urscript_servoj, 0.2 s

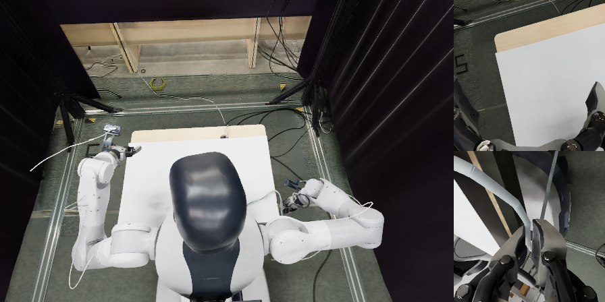R joints 46 -4 -91 -99 30 -4 50, 232 -357 -22, -6 51 -86, -15 -85 -50, 6. L joints 91 -49 -111 -125 36 -4 -74, 460 361 305, 80 -17 -58, -24 -97 -4, 126. Camera -166 -39 1319, 49 -3 -87, -5 -100 1
servoj([0.8025, -0.0674, -1.5963, -1.7208, 0.5185, -0.0641, 0.8756]) # right
rq_move(244) # right
servoj([1.5838, -0.8614, -1.9359, -2.1755, 0.6343, -0.0623, -1.2911]) # left
rq_move(0) # left

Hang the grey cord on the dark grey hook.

servoj([0.6364, -0.1526, -1.4963, -1.7069, 0.5846, -0.1011, 0.8033]) # right
rq_move(255) # right
